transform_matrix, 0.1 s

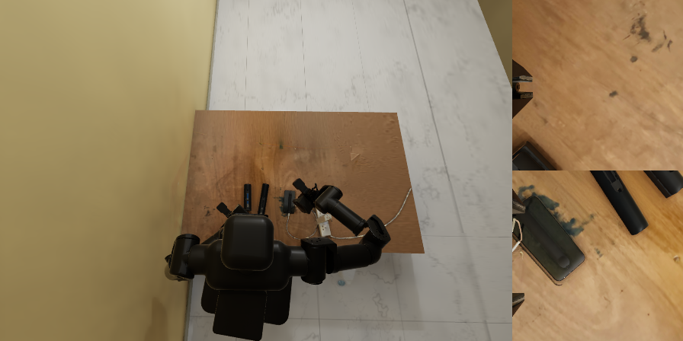R 328 -279 167, 23 24 -94, 71 -70 -1, 71. L 201 120 89, 17 19 -97, 76 -65 0, 9. Camera 66 -30 1509, 30 1 -95, 2 -100 -1
right matrix: 0.661 0.714 0.231 0.328 0.672 -0.700 0.243 -0.279 0.335 -0.005 -0.942 0.167; gripper: 0.071
left matrix: 0.632 0.756 0.172 0.201 0.731 -0.655 0.194 0.120 0.259 0.003 -0.966 0.089; gripper: 0.009

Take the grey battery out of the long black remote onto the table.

right matrix: 0.661 0.714 0.231 0.328 0.671 -0.700 0.243 -0.279 0.335 -0.005 -0.942 0.167; gripper: 0.072
left matrix: 0.545 0.826 0.143 0.184 0.801 -0.563 0.204 0.140 0.249 0.004 -0.969 0.088; gripper: 0.000
